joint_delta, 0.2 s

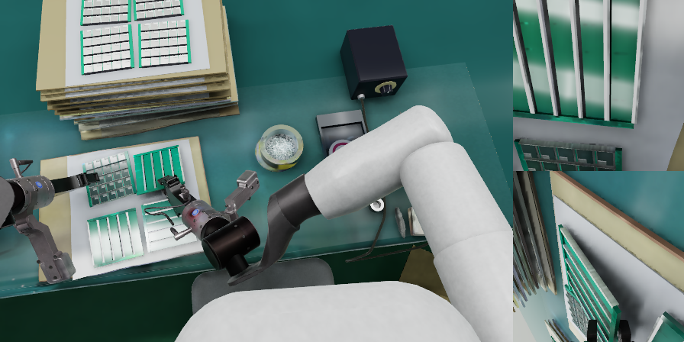R joints 72 0 -119 -96 -127 -47 39, 365 182 39, 62 50 -60, -66 -8 -75, 18. L joints 1 73 15 -107 63 -46 -38, 394 352 50, 37 -15 -92, -12 97 -21, 45. Camera 119 23 815, 31 -4 -95, -14 -99 0

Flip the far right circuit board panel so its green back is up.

R494501498491500494509500 L500500500500500500500501
